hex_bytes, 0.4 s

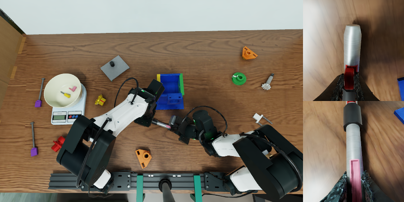R 57 786 153, -75 60 27, 35 1 94, 16. L -53 762 192, -1 100 -1, 33 1 94, 8. Camera 799, -4 94 34, 100 4 0

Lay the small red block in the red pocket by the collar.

800800800800800800FFF8017FF7FE7FD801808FFF
